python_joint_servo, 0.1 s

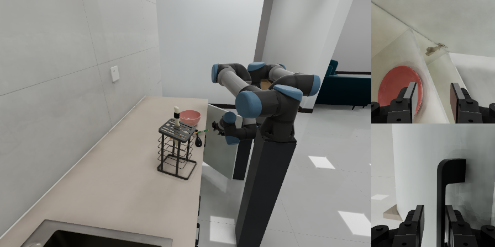R joints -84 -2 121 -119 -157 0, 77 -184 223, 96 -29 0, 29 96 0, 20. L joints -252 -6 131 -257 -90 51, 261 -37 264, 20 -63 -75, -78 36 -51, 32. Camera 328 1123 952, 13 -87 -48, -99 -14 0
right.servo_j([-1.462, -0.040, 2.109, -2.075, -2.744, -0.003])
right.gripper.move(0.020)
left.servo_j([-4.395, -0.097, 2.286, -4.491, -1.576, 0.891])
left.gripper.move(0.032)

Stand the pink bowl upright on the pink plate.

left.servo_j([-4.348, -0.291, 2.456, -4.459, -1.646, 0.810])
